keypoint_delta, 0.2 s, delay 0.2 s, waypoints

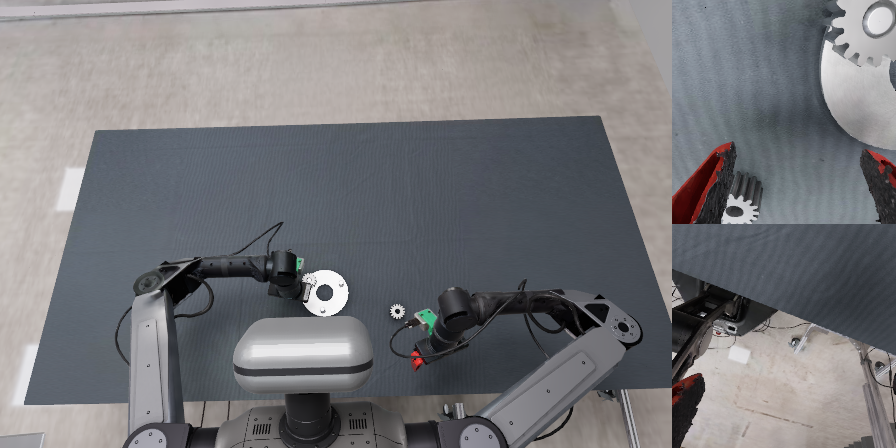R 223 1023 95, -2 96 -29, 92 13 37, 97. L -133 1145 271, 0 100 -5, 98 -1 -19, 66. Camera 1205, -1 92 40, 100 1 0

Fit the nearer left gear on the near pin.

L438502437507500505495499469
